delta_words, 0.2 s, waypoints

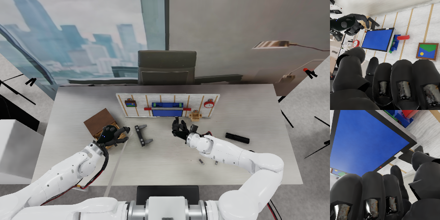R 64 1102 480, 8 34 94, 100 -5 -7, 26, tips -19 -130 192, -9 -162 192, -19 -118 105, -9 -115 98, 5 -116 88. L -204 953 343, 85 52 6, 3 -15 99, 15, tips -13 144 196, -9 161 189, -13 122 113, 1 121 103, 13 122 91. Camera 1233, -1 89 45, 100 2 0

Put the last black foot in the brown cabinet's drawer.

R left 5 down 14 away 3 tipaway 1 ccw 1 tipright 2 open 2t500500500i500500500 L open 2t500500500i500499499r500500500l500500500
